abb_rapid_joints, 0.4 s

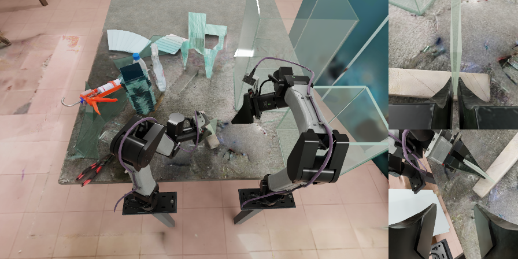R joints -6 83 70 -70 -63 -44, 250 -114 221, 15 88 -45, 73 -40 -55, 53. L joints -26 100 23 57 40 14, 283 -23 59, 36 -89 -26, -93 -37 -1, 5. Camera -169 43 868, 50 0 -87, -4 -100 -2
T_ROB_R: MoveAbsJ [-5.8,83.1,70.5,-70.2,-63.0,-44.1], vmax, fine, tool0;
T_ROB_R: g_MoveTo 53.0;
T_ROB_L: MoveAbsJ [-25.9,99.7,23.1,56.5,40.2,13.6], vmax, fine, tool0;
T_ROB_L: g_MoveTo 4.9;

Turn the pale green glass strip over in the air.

T_ROB_R: MoveAbsJ [-5.8,83.1,70.5,-70.5,-63.0,-44.1], vmax, fine, tool0;
T_ROB_R: g_MoveTo 53.8;
T_ROB_L: MoveAbsJ [-29.5,97.8,20.2,52.6,37.1,11.9], vmax, fine, tool0;
T_ROB_L: g_MoveTo 0.0;
